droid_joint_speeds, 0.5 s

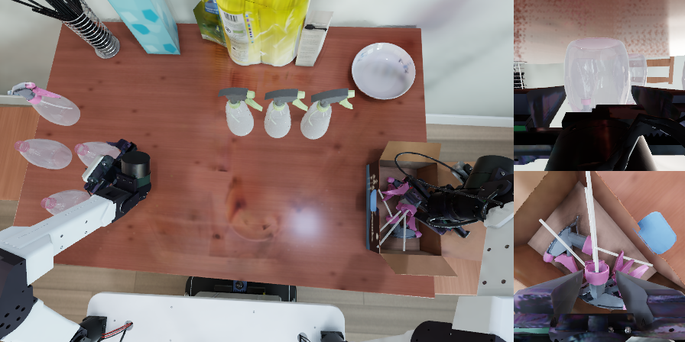R joints -32 123 104 -75 -7 14, 354 -481 80, 0 17 -99, 70 70 12, 44. L joints -18 124 64 11 -70 -47, 449 339 60, 47 85 -25, -87 49 2, 87. Camera 310 -146 713, 18 7 -98, 6 -100 -6

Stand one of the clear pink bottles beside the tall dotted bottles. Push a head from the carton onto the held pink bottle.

[0.00, 0.00, 0.00, 0.00, -0.01, -0.01, 0.51, 0.00, 0.00, -0.01, 0.00, 0.00, 0.00, 0.00]
